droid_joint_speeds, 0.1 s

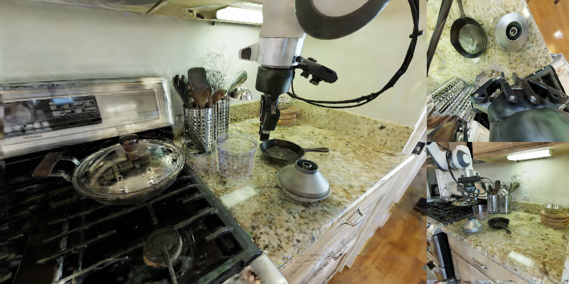R joints -9 4 31 -131 -8 139 -26, 505 190 165, 8 -4 -100, -80 59 -9, 28. Camera 202 502 355, 78 -42 -46, -47 -88 -1

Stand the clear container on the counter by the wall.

[0.19, 0.27, -0.03, 0.33, -0.21, -0.12, 0.00, 0.69]
